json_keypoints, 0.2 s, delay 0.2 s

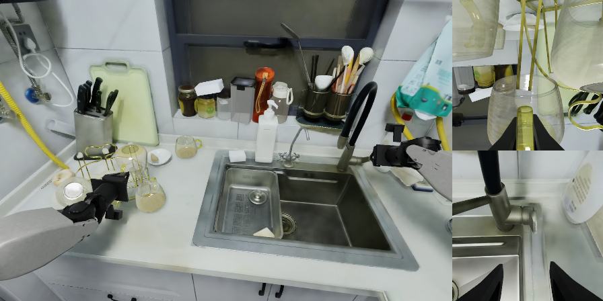R 778 -472 161, 75 -13 -65, -15 -99 3, 43. L 692 393 144, 98 -8 -20, 9 99 4, 14. Base. Camera 152 62 637, 81 0 -59, 1 -100 1
{"right": {"points": [688.0, -456.5, 239.6, 782.4, -440.5, 160.6, 773.1, -503.2, 162.3]}, "left": {"points": [574.6, 403.2, 167.5, 693.4, 410.1, 144.6, 690.3, 376.6, 143.1]}, "base": [0.0, 0.0, 0.000]}

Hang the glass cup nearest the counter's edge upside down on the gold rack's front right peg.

{"right": {"points": [688.0, -456.5, 239.7, 782.4, -440.2, 160.6, 773.1, -503.3, 162.3]}, "left": {"points": [576.1, 402.6, 156.6, 694.3, 402.5, 133.5, 692.4, 382.6, 132.7]}}
